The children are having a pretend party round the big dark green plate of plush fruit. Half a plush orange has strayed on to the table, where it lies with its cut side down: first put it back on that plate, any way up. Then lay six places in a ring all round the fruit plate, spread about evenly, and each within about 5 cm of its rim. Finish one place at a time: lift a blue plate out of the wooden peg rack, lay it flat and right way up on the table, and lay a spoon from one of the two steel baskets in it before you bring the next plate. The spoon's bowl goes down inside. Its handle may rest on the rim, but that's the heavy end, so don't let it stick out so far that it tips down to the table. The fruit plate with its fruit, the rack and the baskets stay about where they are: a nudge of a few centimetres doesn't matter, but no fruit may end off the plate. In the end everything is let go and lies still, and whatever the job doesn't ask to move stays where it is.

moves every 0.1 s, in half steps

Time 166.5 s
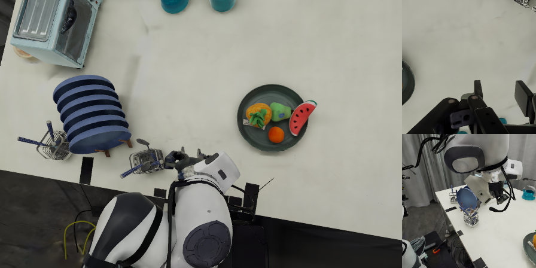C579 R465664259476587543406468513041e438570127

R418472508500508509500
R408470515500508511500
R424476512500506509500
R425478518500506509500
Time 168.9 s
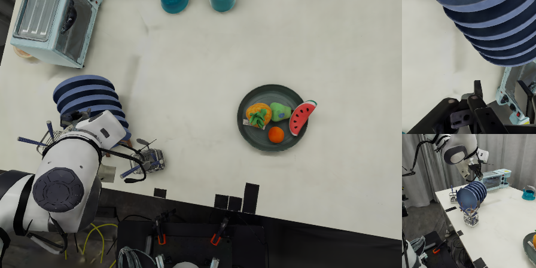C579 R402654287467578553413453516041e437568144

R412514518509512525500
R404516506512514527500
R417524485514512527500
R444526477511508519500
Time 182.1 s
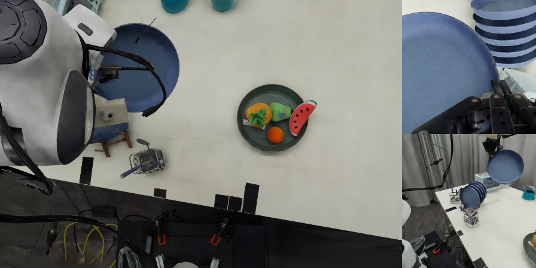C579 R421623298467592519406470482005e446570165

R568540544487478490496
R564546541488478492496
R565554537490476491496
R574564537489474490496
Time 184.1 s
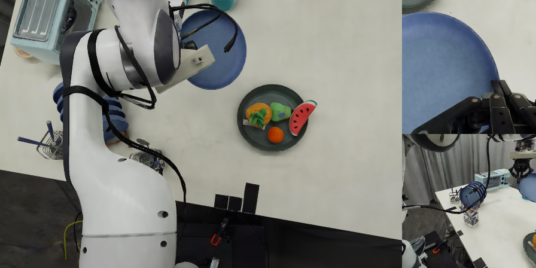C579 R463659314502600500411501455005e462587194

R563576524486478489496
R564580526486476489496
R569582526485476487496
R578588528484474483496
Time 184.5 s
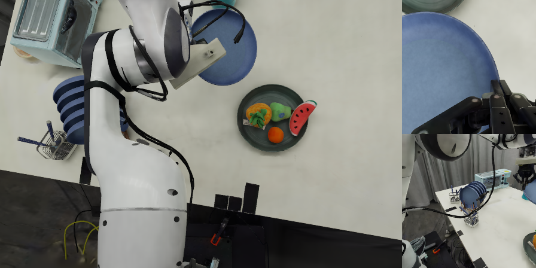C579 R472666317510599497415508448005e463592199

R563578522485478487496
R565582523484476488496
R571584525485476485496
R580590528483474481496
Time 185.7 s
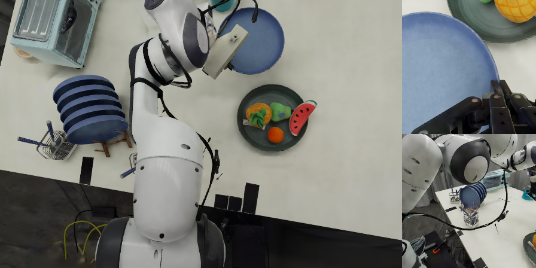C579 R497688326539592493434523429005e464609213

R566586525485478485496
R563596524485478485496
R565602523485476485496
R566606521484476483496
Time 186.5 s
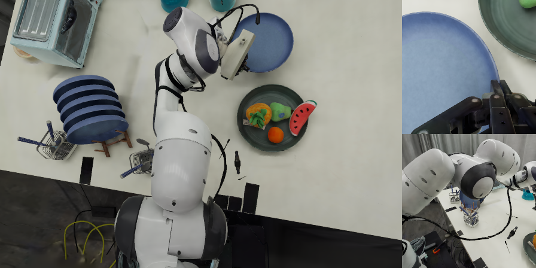C579 R510708331553585494447528420005e465622219

R524594494490492498496
R520588491490494498496e498552516
R519580489490494498496
R515576489491496500496
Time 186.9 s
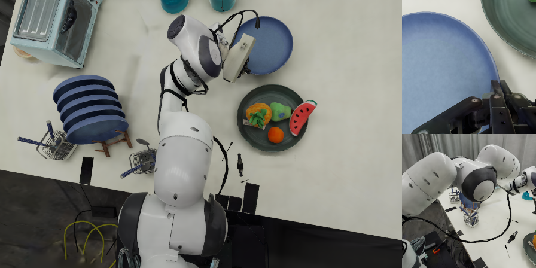C579 R511714332555584495450528418005e465625220

R510574487490496502496
R511572486490498502496
R511570486492498501496
R511570486492498501496
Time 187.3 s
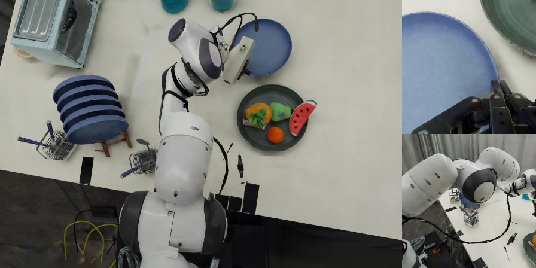C579 R511717331555584495450528418005e465627220

R511570486492498501496
R511568484492498501496
R513562485492500501496
R513558485492500501496
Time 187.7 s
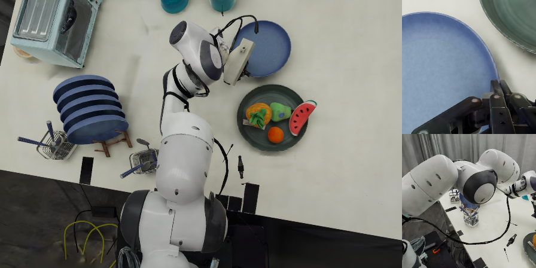C579 R511720331554584495450528418005e465628221

R513552485492498501496
R511550486492498501496
R511550486492498501496
R511550486492498501496
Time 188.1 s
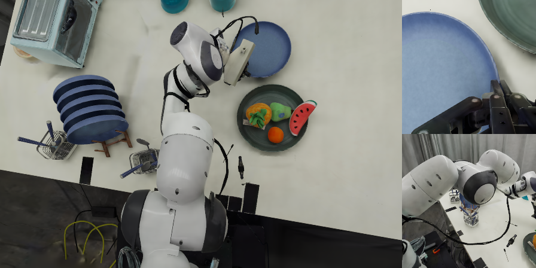C579 R511721331555584495450527418005e465628221

R510546489492498501496
R508532494495498502496
R504514500
R502500504
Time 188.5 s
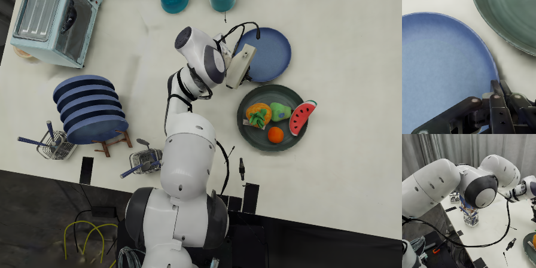C579 R513727329554584493450525417005e465632222

R499496503
R498496501
hold
hold
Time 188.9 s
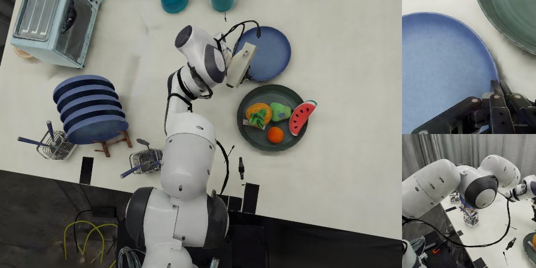C579 R513726330554584493451525417005e465632222

hold
hold
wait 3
R498500496500500500519
R498500496500500500519
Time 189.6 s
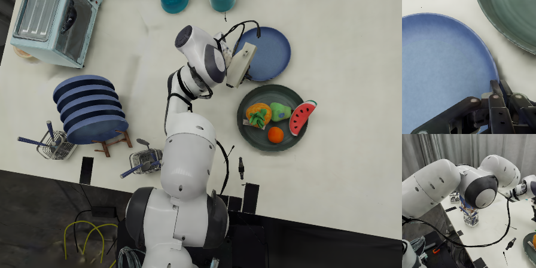C579 R513726330554584493451525417011e465632222

R498500496500500500517
R498500496500500500507
hold
hold
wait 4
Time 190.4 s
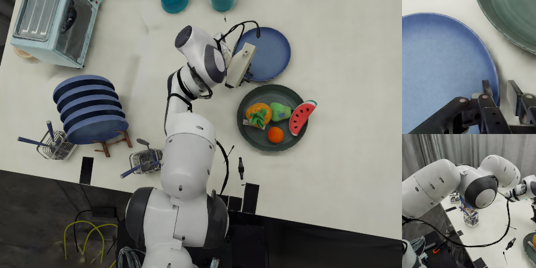C579 R512727330554584493451524417024e465632222

hold
R485472500
R469446503
R441414496500502500540
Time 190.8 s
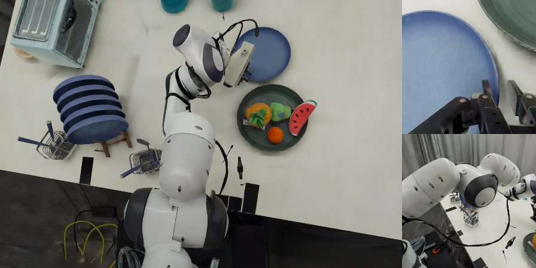C579 R510724331553585494451525416025e465629221

R418392482498502501540
R410402461498504501540
R412420445499506503540
R421440430497506503534
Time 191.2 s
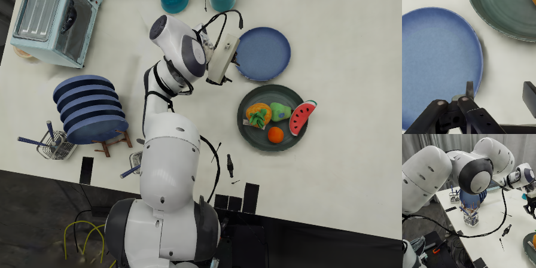C579 R497710329552585495451525416061e461618218

R448464438496506502524
R451468434497506503514
R446468434499508503505
R437464432500508504500
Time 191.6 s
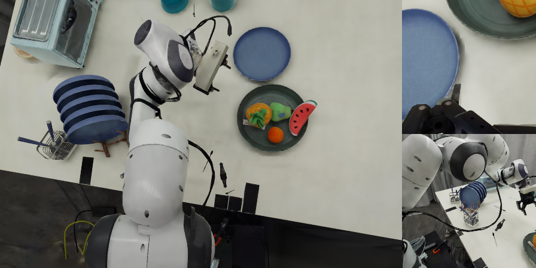C579 R489705322550586493449523417080e459608213

R449468444500506504500
R447464445500504504500
R445462441502506504500
R437458438502506505500
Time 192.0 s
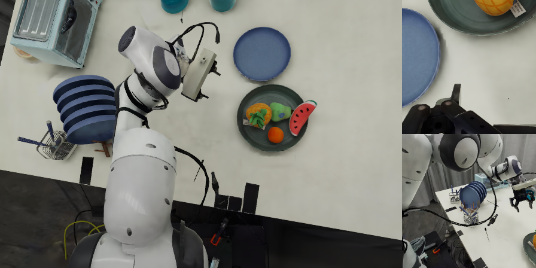C579 R480700315549587493448522417081e457599208

R449466450502506504500
R449462449502504505500
R446462448502506505500
R439460442502506505500
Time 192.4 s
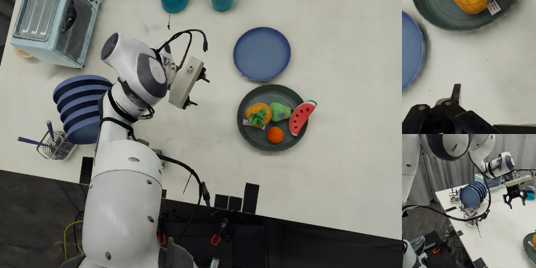C579 R471695308547588493447521418081e455592202

R451466454502506504500
R450462452502504504500
R447460449502506504500
R438456445502506505500
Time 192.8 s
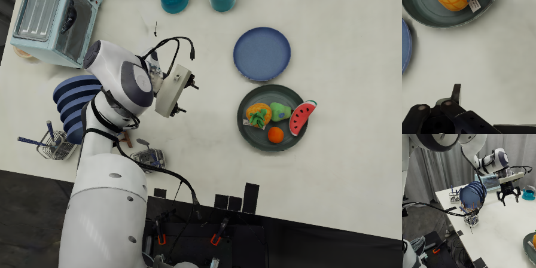C579 R462691301545589493446520418081e453587196

R449462455502506504500
R448458453502506504500
R445458450502506504500
R436454445502506504500
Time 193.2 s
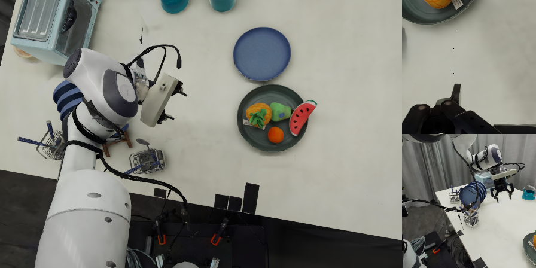C579 R454686295542590493445520419081e450582190

R450462457
R447458456
R444456453501506502500
R435454448500506504500
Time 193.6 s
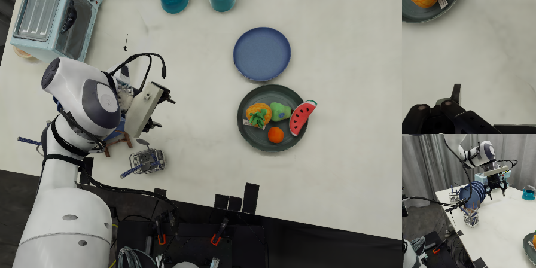C579 R445681288541591493444519419081e447578184

R447460460500506504500
R446458458
R443456455502504504500
R434454451502506504500
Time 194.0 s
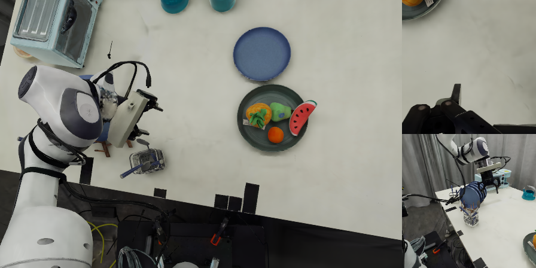C579 R437676282539592493443518420081e445575179

R447460460502504504500
R443462455502506505500
R439464453502506505500
R430466446503506507500
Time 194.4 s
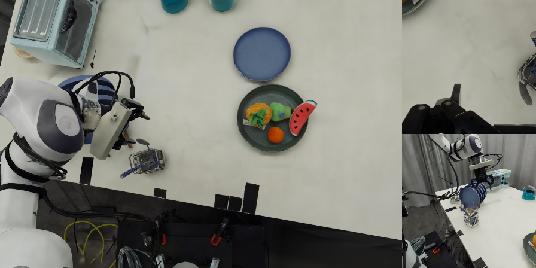C579 R428672275537593493442517420081e442573173

R444470457502506505500
R443474455502506505500
R447478456501506508500
R448482457501506508500
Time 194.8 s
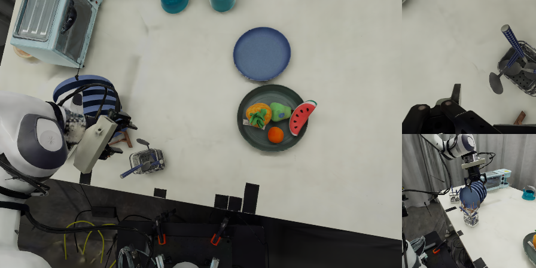C579 R419670268534594493440516421081e440571167

R452482462503506507500
R459482472503506507500
R464484479503504507500
R469488485503504507500
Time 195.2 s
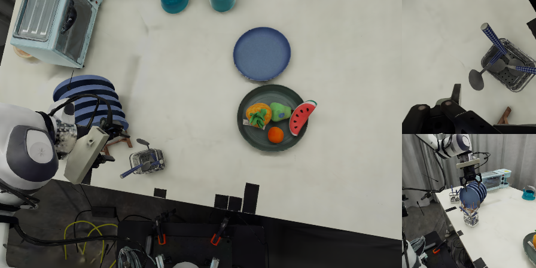C579 R414669263532594492439514422081e438570163

R471490489502504505500
R473490493504504505500
R471490493505504506500
R471490493505504506500
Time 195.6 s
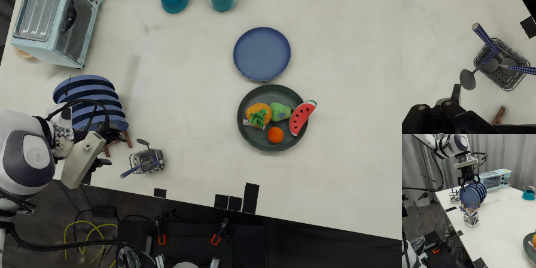C579 R412670260531595492438514423081e438570161

R472490495505502506500
R476490500505502506500
R480488505505502506500
R484488507504502505500
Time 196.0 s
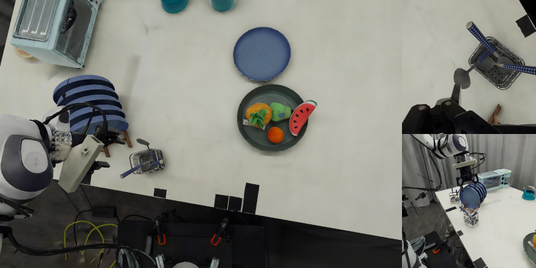C579 R411670259531595492438514423081e438570160

R486488508504502505500
R485490511504502505500
R485490511502502505500
R488490508
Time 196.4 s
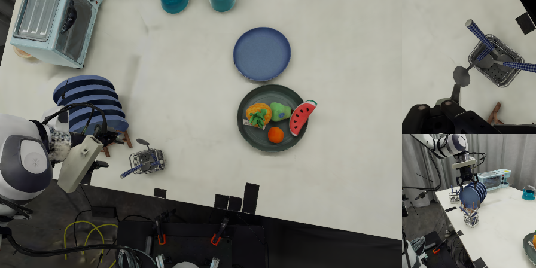C579 R410669259530595493438514423081e437569159

R490490507
R494492507
R497494508
R498498505
